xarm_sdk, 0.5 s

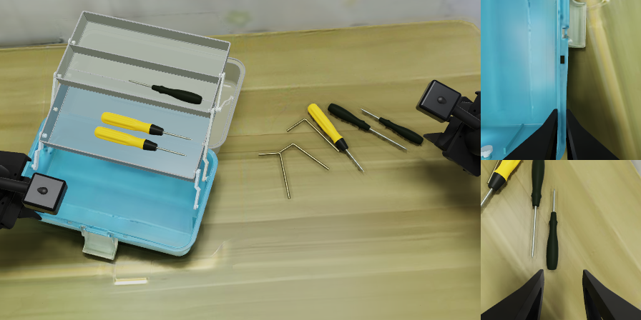R 558 -298 74, 51 34 -79, 80 -53 28, 33. L 451 291 71, -11 -32 -94, -96 29 1, 7. Camera 183 11 879, 38 -2 -92, -4 -100 0
right.set_servo_cartesian([557.7, -298.2, 74.0, 160.2, -32.6, 67.3])
right.set_gripper_position(313)
left.set_servo_cartesian([451.3, 290.7, 70.9, 179.4, -19.5, -106.7])
left.set_gripper_position(67)

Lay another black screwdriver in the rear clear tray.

right.set_servo_cartesian([563.3, -292.4, 56.7, 161.3, -33.4, 67.0])
right.set_gripper_position(323)
left.set_servo_cartesian([451.2, 290.7, 70.9, 179.3, -19.4, -106.6])
left.set_gripper_position(0)
